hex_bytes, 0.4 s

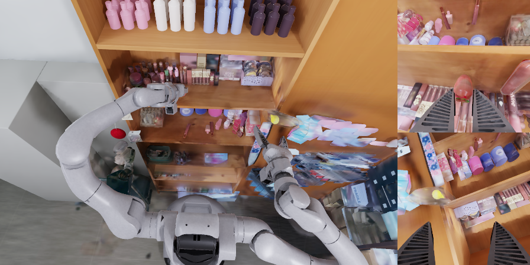R 307 779 474, 7 36 93, -93 -32 19, 119. L -69 852 779, 22 67 71, -98 16 16, 36. Camera 1270, 2 85 52, 100 -2 0

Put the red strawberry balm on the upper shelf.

80080080080080080002780D80283D800800800BA0
